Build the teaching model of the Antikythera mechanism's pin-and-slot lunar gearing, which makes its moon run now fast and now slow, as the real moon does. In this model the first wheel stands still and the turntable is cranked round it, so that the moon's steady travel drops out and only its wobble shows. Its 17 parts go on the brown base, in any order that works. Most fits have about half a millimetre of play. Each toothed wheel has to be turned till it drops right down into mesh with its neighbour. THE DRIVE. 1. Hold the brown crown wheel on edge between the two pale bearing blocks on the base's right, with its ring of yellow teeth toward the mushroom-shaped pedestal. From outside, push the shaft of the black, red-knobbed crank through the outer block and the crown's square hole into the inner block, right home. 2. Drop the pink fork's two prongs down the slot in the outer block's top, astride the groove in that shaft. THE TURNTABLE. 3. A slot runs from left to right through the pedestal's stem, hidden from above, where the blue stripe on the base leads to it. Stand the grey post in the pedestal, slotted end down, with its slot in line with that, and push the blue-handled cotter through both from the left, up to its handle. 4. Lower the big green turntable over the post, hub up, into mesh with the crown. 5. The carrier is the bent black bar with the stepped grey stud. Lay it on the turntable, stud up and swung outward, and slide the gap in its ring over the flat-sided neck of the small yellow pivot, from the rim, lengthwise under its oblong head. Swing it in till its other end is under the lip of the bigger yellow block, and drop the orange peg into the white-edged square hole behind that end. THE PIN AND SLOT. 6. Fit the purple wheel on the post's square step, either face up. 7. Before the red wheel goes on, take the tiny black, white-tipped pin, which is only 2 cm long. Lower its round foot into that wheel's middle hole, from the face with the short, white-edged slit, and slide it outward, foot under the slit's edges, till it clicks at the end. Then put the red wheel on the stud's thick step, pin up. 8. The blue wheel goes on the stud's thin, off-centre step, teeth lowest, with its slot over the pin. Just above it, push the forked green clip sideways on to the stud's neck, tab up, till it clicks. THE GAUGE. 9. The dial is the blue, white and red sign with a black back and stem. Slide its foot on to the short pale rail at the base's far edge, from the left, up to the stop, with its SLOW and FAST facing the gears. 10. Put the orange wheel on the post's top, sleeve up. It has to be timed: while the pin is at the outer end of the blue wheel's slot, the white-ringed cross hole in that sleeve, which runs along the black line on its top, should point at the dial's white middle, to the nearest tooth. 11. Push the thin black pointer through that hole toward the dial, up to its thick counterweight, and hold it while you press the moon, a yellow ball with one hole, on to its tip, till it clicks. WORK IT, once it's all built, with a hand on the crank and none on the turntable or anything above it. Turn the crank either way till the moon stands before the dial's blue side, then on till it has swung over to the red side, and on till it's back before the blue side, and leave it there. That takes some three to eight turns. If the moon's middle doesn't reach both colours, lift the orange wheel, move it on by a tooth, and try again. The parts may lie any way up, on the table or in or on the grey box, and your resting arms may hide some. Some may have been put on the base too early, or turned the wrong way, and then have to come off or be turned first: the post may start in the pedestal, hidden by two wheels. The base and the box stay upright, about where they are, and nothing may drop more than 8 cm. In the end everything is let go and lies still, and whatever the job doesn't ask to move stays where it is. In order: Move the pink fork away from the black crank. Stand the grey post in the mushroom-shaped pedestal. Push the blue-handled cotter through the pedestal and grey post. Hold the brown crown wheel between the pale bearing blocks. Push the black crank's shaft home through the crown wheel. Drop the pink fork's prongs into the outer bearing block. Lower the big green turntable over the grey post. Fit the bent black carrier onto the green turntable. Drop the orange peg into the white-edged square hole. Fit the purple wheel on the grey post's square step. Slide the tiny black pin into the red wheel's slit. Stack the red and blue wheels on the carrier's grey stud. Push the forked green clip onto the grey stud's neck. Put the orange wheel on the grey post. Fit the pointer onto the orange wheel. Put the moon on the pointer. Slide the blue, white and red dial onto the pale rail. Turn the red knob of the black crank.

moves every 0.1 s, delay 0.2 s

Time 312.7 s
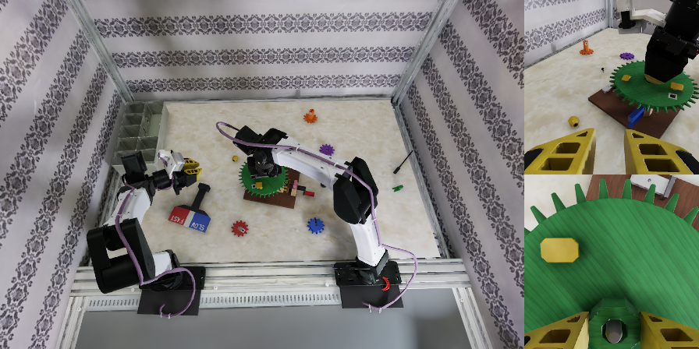C560 R498715370496596526599500515030 L449694365585521548549499413017

R498506501
R499507501
R499507501
R500506501
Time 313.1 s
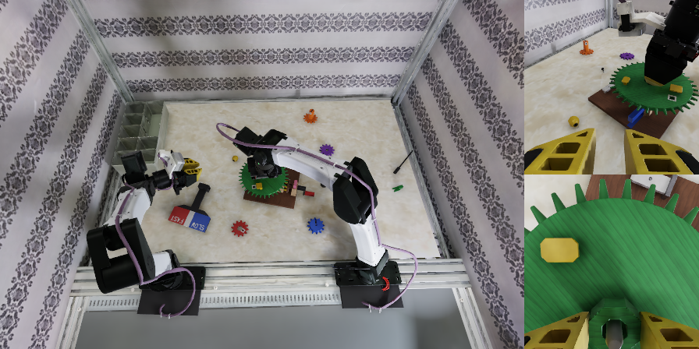C560 R498715370496596527599500515030 L449694365585521548549499413017

R500505501
R500504501
R500504501
R500504501
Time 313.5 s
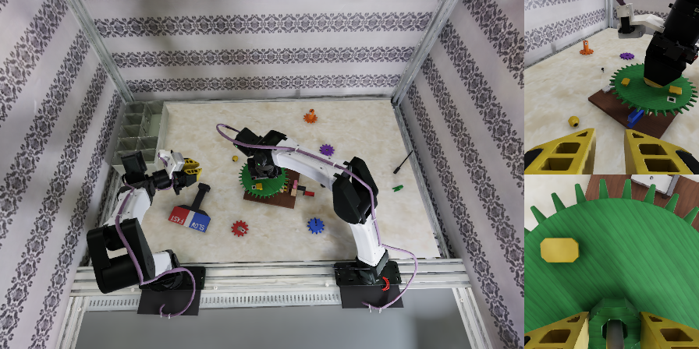C560 R498716370496596527599500515030 L449694365585521548549499413017

R500504501
R500503501
R500503501
R500502500
R500502500
R500502500
R500502500
R500502500
R500502500
R500502500
R500502501
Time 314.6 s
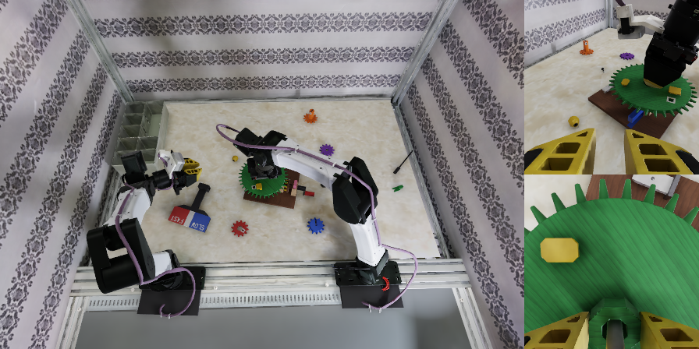C560 R498716370495596527599500516030 L449694365585521548549499413017

R501501501
R501500502
R501500502
R501500502
R500501502
R500502501
R500503502
R501502502
R501502502
R501502501
R500503500
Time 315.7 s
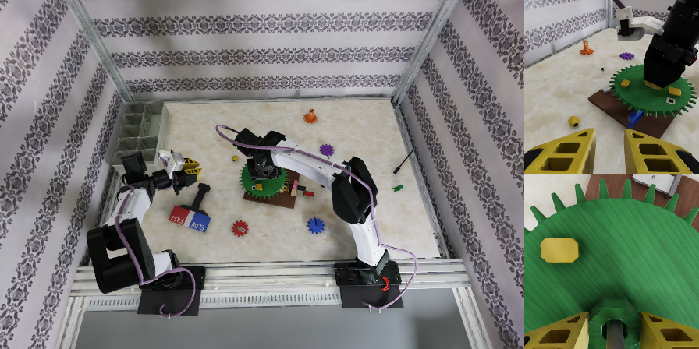C560 R498717370496596527599500516030 L449694365585521548549499413017

R499504499
R499505500
R499506501
R500506501
R501507501
R501507500
R501507500
R500506500
R500506500
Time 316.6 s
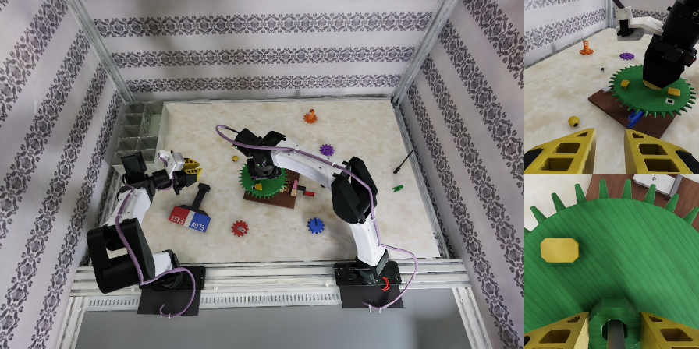C560 R498717370496596527599500516030 L449694365585521548549499413017

R500506500
R500505500
R500504500
hold
hold
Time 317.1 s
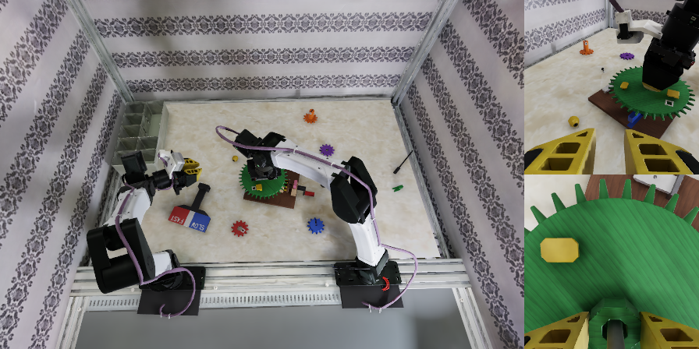C560 R498719370496596527599500516030 L449694365585521548549499413017

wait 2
R501502500
R501504501
R501506501
R500506501
R501507501
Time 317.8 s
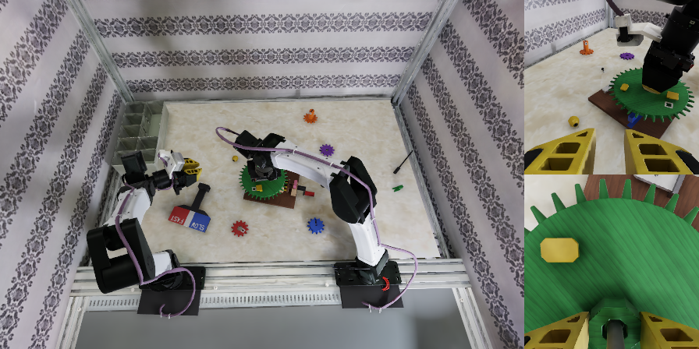C560 R498720370496596527599500516030 L449694365585521548549499413017

R501507500
R501505500
R500502500
hold
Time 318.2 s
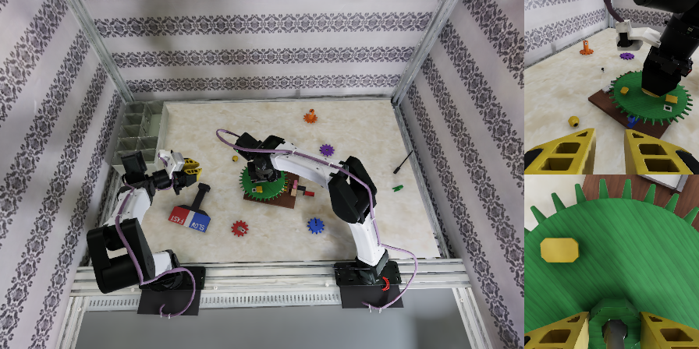C560 R498722370496596527599500516030 L449694365585521548549499413017

hold
R500501500500500500514
R500501501500501500510
R501501501500501500507
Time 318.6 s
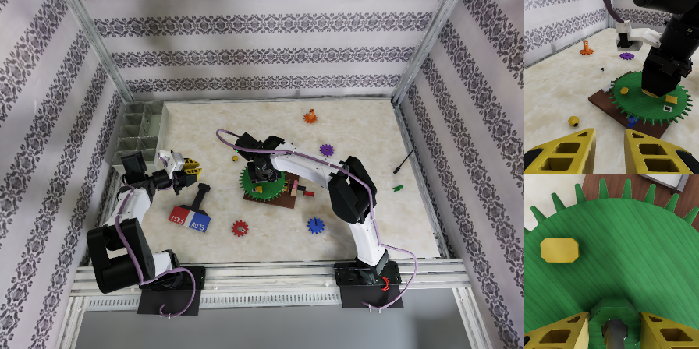C560 R498722371496596527599500516036 L449694365585521548549499413017

hold
R503493494499500498500
R504485489498499498500
R502476488
R501467490500500500500
